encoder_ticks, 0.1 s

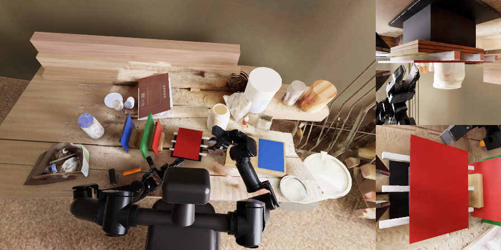R joints -18 -26 21 -106 22 38 85, 448 -123 116, 6 64 -76, 99 -10 -1, 34. L joints -13 54 -72 -111 125 -13 -26, 345 40 92, 64 -77 0, 0 0 100, 25. Camera -81 -14 1292, 49 2 -87, 7 -100 1
1840,1751,2287,842,2296,2482,3017,34,1906,2659,1233,783,3468,1903,1748,25

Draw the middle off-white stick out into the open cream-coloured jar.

1837,1743,2292,838,2292,2485,3014,34,1906,2659,1233,783,3467,1902,1748,26
